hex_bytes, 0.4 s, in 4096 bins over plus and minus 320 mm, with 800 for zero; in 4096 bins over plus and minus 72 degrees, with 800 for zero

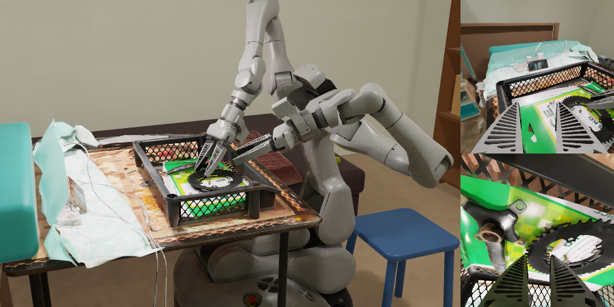R -91 680 1701, -47 79 -39, 64 0 -77, 44. L 28 542 1465, -88 46 8, 9 0 100, 68. Camera 720, 0 34 94, 100 0 0

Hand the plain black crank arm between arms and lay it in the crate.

7FB7FD7FF8097FB8018168008008008008008006B4
